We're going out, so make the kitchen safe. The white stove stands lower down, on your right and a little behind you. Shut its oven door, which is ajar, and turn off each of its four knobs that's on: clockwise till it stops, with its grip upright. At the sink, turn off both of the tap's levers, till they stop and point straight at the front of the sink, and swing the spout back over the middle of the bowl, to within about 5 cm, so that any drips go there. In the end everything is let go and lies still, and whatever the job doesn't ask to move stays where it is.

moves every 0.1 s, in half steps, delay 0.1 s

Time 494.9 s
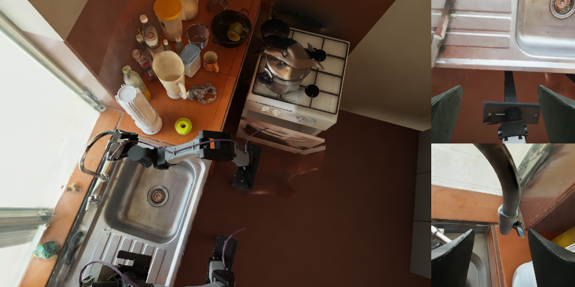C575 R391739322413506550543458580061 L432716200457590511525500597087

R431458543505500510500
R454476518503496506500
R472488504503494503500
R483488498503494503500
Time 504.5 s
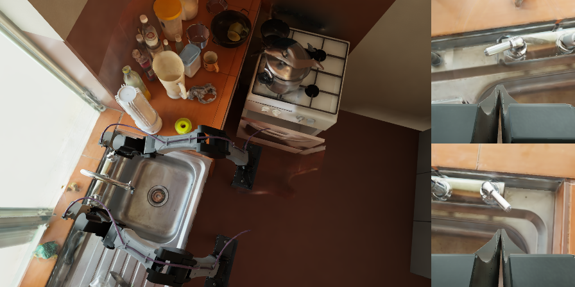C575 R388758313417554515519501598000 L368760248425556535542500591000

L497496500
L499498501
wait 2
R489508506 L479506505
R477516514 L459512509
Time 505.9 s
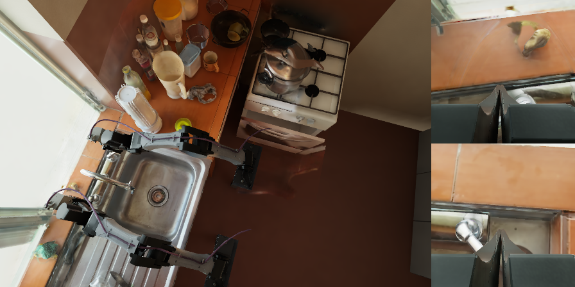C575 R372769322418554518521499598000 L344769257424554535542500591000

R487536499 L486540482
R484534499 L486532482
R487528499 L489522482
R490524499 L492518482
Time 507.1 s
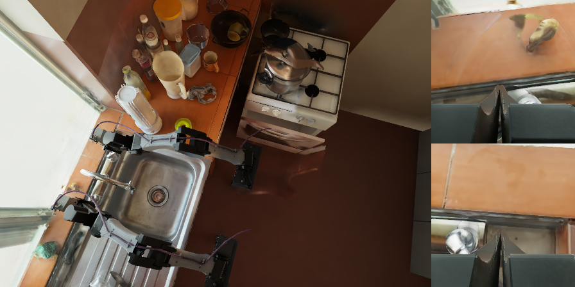C575 R369774323416550519521499598000 L345773256421550536541500591000

R539524454500498492500 L560532484495500488500
R531512447498496496500 L560534487495500488500
R521486444 L562536497494500486500
R514468437496496507500 L565536505495502485500
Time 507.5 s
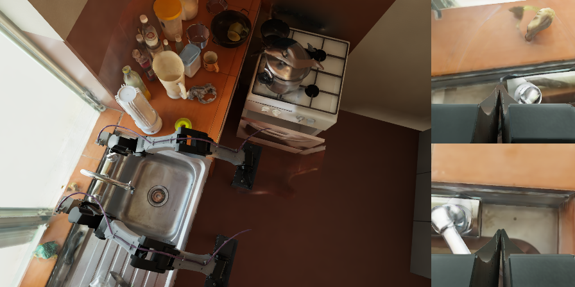C575 R375782322420556521523496597000 L350772254420549535541500591000

R509466433495496506500 L564536512495502485500
R506468430495496506500 L563536517495504485500
R502468432493494507500 L558536520496504486500
R499470432493494507500 L554536524496504486500
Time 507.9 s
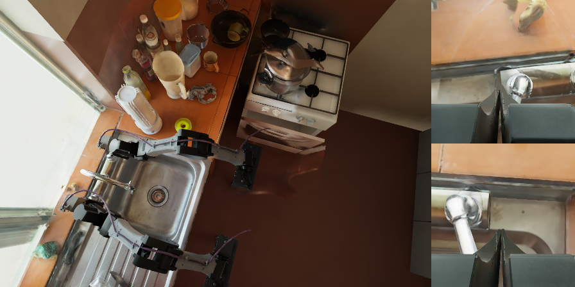C575 R377781319420556522523495597000 L353772256420550534539501592000

R498470442493494507500 L548536519496504486500
R500470452493496507500 L545536513496506486500
R501470463493498507500 L542536511498506485500
R501470469495498506500 L540536509498506485500
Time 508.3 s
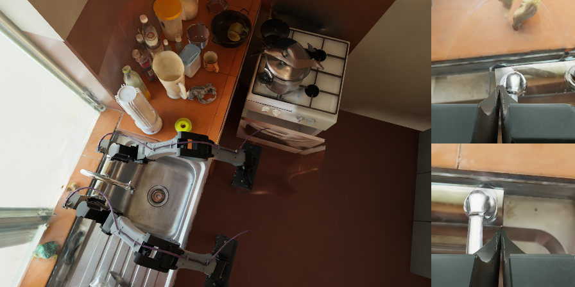C575 R377781314420556520522496598000 L355773257420550532538502592000

R501470469495498506500 L540532509498506487500
R500470467495496506500 L539532508498508487500
R501472472495496506500 L536530511498508487500
R499480475496496504500 L519508517503508494500
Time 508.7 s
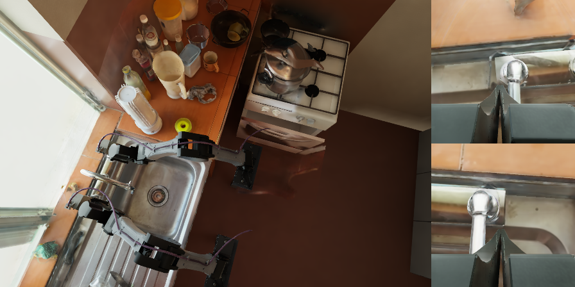C575 R377779313419555521523496597000 L358777256422555530538502593000

R498490479497496503500 L510492522506508500500
R498498482 L510492522506508500500
R498502485497496500500 L508492521506508500500
R498502485 L508492521506508500500
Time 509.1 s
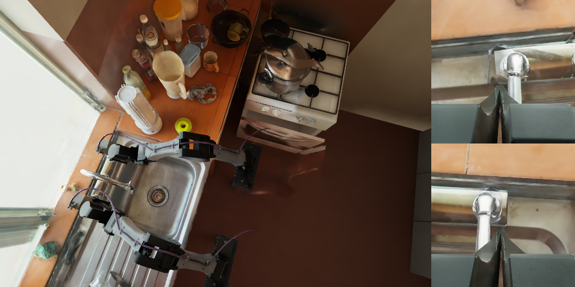C575 R377777312418554521523497597000 L359778256423556530538502593000

R508496500 L509486502506508500500
R521490516 L508482485506508500500
R557472511497494500500 L528458466504508501514
R587454511 L543430447504506504507
R617436508501498501500 L559392429505502510507
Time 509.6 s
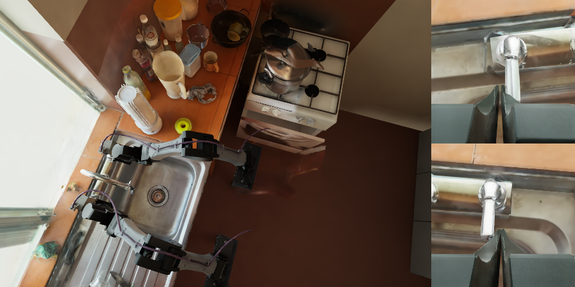C575 R383775310418554516519500598000 L365780254427559533541500591006

R626424509504500504500 L567366417505502515500
R637428513506504503500 L568366407507502522516
R638436517507506501500 L566382398510504528514
R642448537507514498500 L559412402510508531521
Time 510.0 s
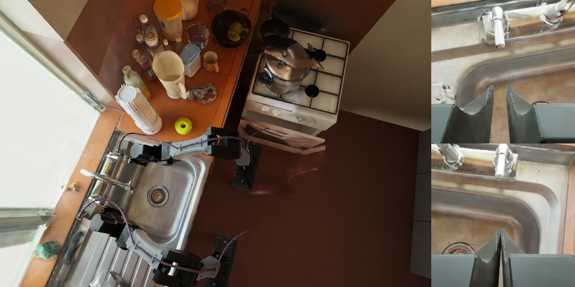C575 R405760305415551511514502599000 L381763248427554542548495588018

R644460555507520495500 L557434414510512531514
R642474588508530494500 L553446427512514532522
R637484613508538494500 L552450431514516532515
R629498644510548492500 L551450435514516532522
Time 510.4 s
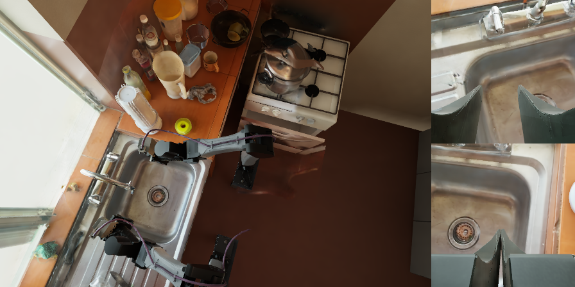C575 R429750306414550511515504599000 L393754239425539554556493583045

R623506659508554491500 L554452438514518532515
R622514664508556491500 L555452442514518535523
R624516661507556490500 L555454442516518533515
R627516655507554490500 L551460446514516529518
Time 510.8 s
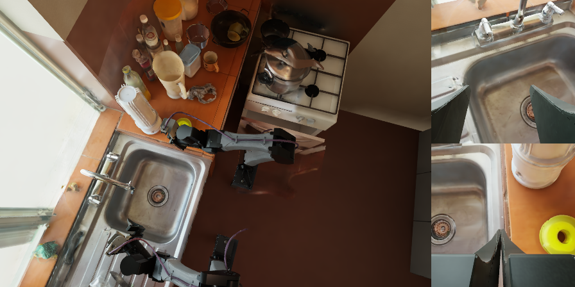C575 R449747326418549531537504593000 L404748232428519566567494574073

R628514651506550487500 L546466452511514524510
R633518639505548486500 L527476465508508515506
R640520629503546484500 L508482470503500508500
R647524614502546486500 L493488472502494504500
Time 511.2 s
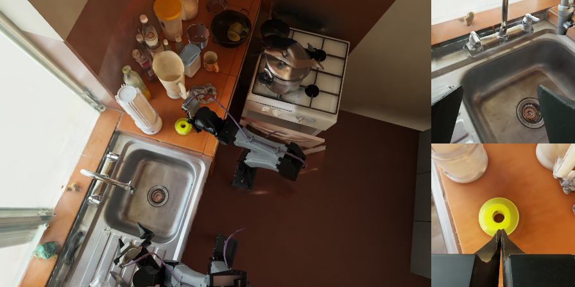C575 R469745348430548553562504578000 L412744229434507575575497566086

R654524604502548486500 L486486468500490506500
R660528588499550486500 L483486465499486507500
R665530579499550486500 L481488464499484507500
R672534566496552486500 L484488472497488506500
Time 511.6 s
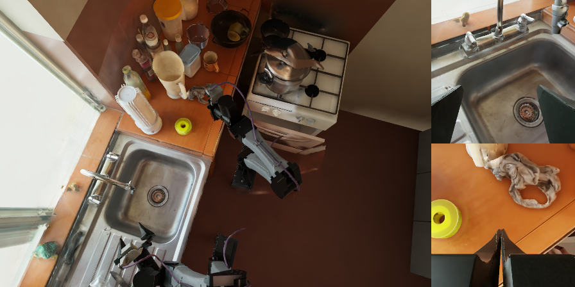C575 R492745363447547571581504558000 L413744229436506576576496565086

R676536556496552486500 L488492481499490504500
R677538546495552488500 L489496488497492503500
R678538539494552489500 L491498492499494501500
R678542529492550490500 L494496495
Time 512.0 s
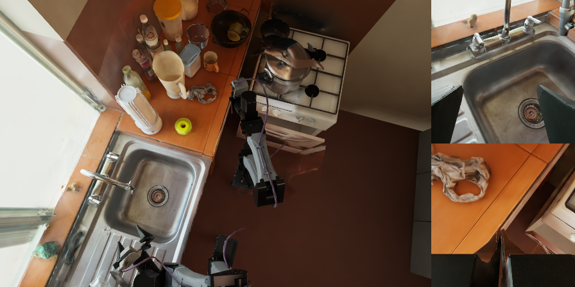C575 R516747372468546583594503534000 L412743227433505574574497567086

R678548521492550490500 L496498496
R676566500491546492500
R672578483490544493500
R664590459488540495500
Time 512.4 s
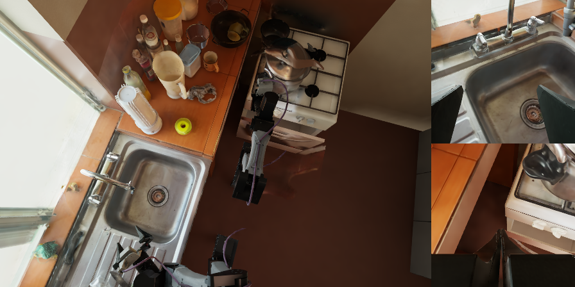C575 R547751376497544590600502502000 L411743226432505573573497568086

R654594445490536496500
R644602430490530496500
R633606421491526498500
R620606417490522499500
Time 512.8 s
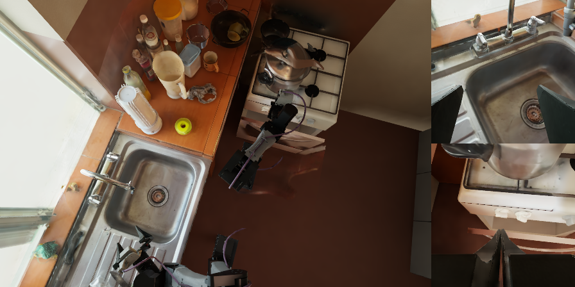C575 R569761371516544589598501482000 L411743226432505573573498568086

R611602419492520500500
R586584432492516500500
R564570442493512502500
R536548460493506502500
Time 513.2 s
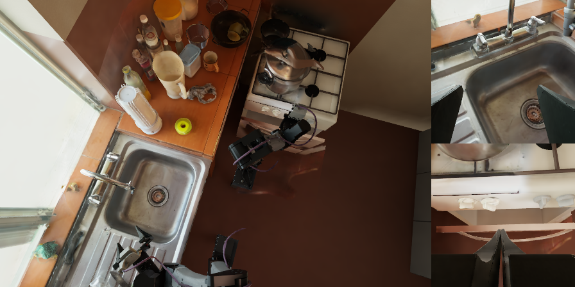C575 R589775360528543586595501469000 L411743226432505573573498568086

R523536469493506502500
R514526475492504500500
R517526475492506500500
R516528474492508500500
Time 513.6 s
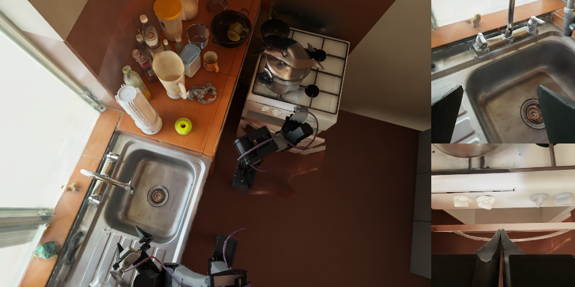C575 R590777359527543586595501470000 L411743226432505573573498568086

R516528474490510502500
R513522480493508502500
R511514485494506500500
R508510488494504500500
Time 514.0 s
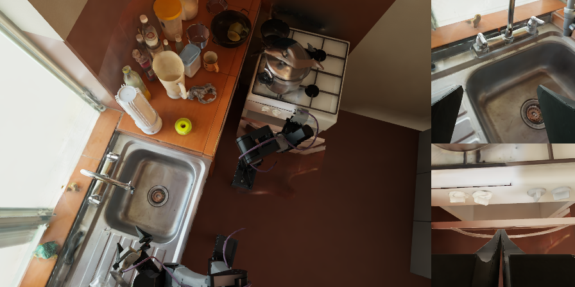C575 R591779357528544585595501468000 L411743226432505573573498568086

R505506494
R504502498
hold
hold
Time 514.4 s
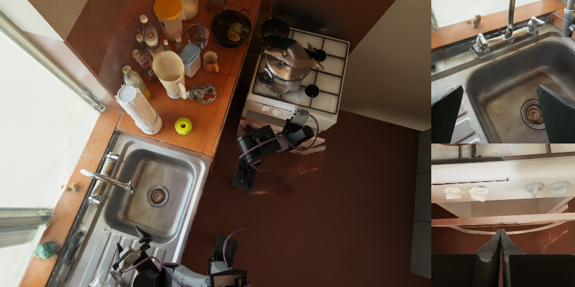C575 R592781355529546584594500467000 L411742226432505573573498568086

hold
hold
R501496501
R501496501
R503496503
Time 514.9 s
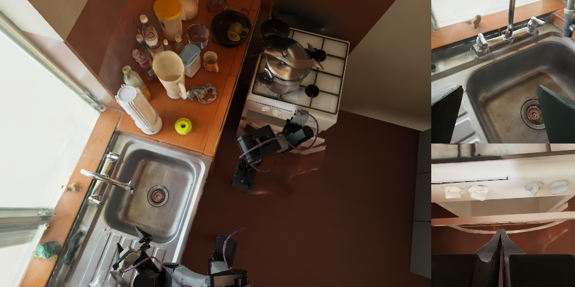C575 R592781355529547583594501466000 L411742226432505573573498568086

R503496503
R503496503
R503496503
R503496503
R503496503
R503496503
R501496501
R501496501
R501496501
R509516502497496492500
R514536502492490485500
R523580499482482473500
R528610496474474460500
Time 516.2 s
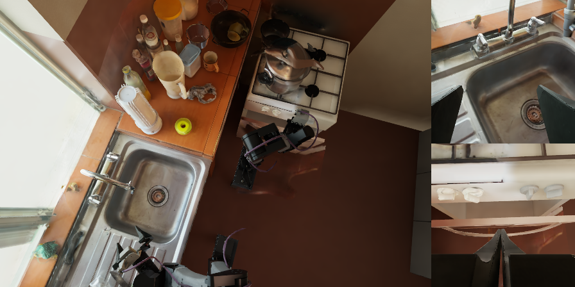C575 R595783356531545584595494468000 L411742226432505573573498568086

R531642493465468449500
R533656490457464443500
R539658492456460439500
R544652494456456433500
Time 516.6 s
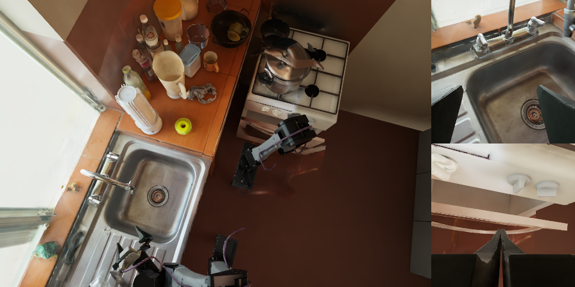C575 R602802357530549582594471482000 L411742226432505573573498568086

R542650495455456430500
R537650495455456430500
R522650496456456433500
R510646498457456434500
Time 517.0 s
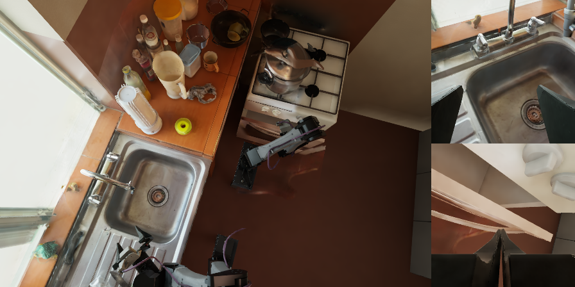C575 R612831357532554578577437512000 L411742226432505573573498568086

R502610518469460442500
R501574538479464451500
R504534552490470464500
R507514555497476473500
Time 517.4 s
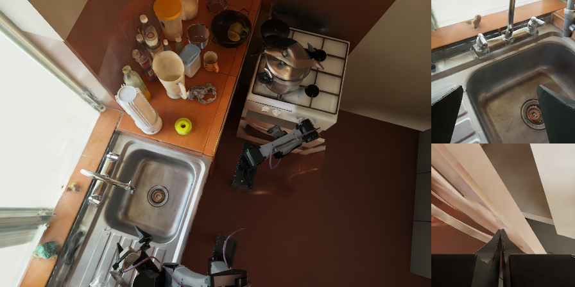C575 R615849361533555577551421534000 L411742226432505573573498568086

R504506555502478480500
R507496573507474480500
R507486587510470477500
R508476602514466472500
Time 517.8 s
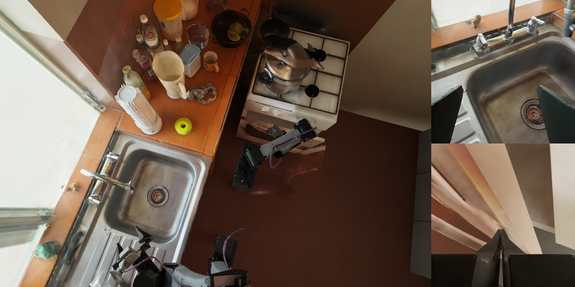C575 R617854363535555576544419539000 L411742226432505573573498568086

R508470607518462471500
R507470606520460469500
R502474591519466476500
R495478574515474484500
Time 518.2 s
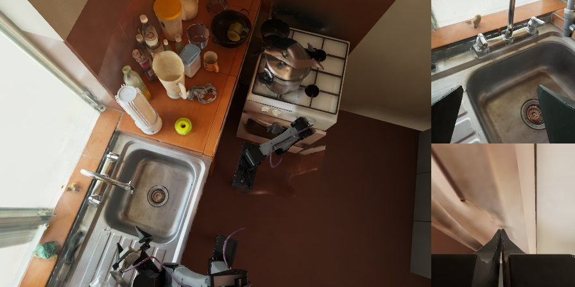C575 R621853374532547582530413538000 L411742226432505573573498568086

R492482560511482488500
R492484557510484492500
R490484556508486494500
R492484557510486495500
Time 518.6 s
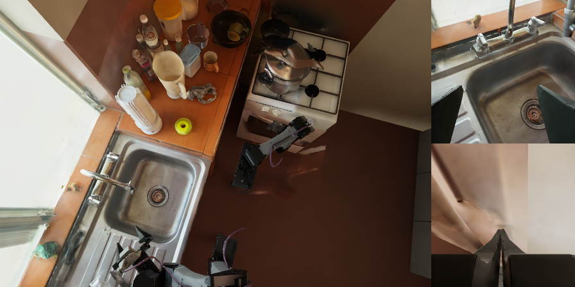C575 R622853379531543585524410537000 L411742226432505573573498568086

R492484557510486495500
R493484556510486495500
R493484556510486495500
R493484556508486497500
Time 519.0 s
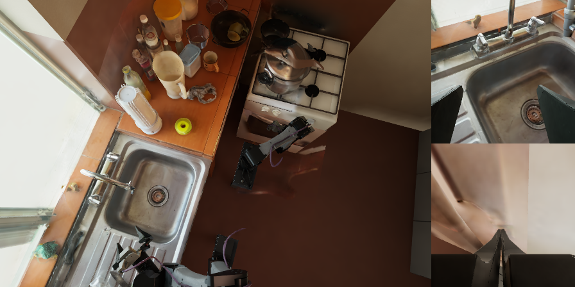C575 R622853379532542585524410536000 L411742226432505573573498568086

R493484556508486497500
R493484556508486497500
R493484556508486497500
R493484556508486497500
R486480536504486498500
R481478515497486500500
R471468479490486502514
R462456441483488504506
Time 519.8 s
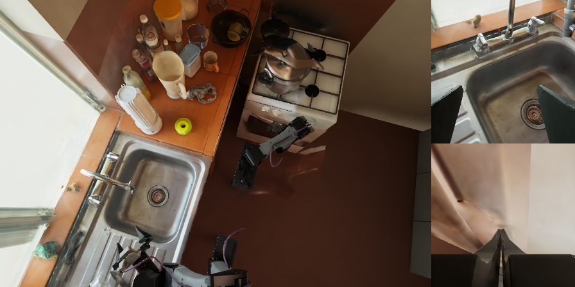C575 R622853379530543585523410537001 L411742226432505573573498568086

R497420435491494489513
R537394439499498475507
R562372461508498464521
R568362475512498460514
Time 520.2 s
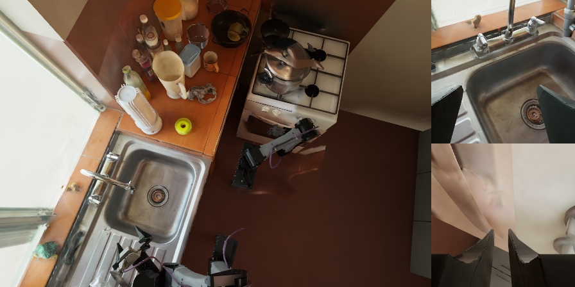C575 R623842369532546583519411542018 L411742226432505573573498568086

R550388483510496468515
R532416486507496477507
R510452492504496487500
R496472496501496496500
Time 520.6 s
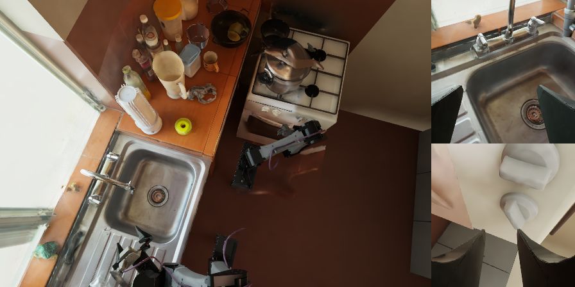C575 R633826366540535585504407536036 L411742226432505573573498568086

R489484498
R490484499
R493484499
R494484497
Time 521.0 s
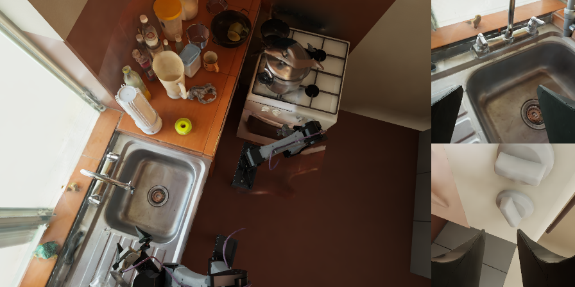C575 R633825366539534585502407536036 L411742226432505573573498568086

R496486499
R497494497
hold
hold
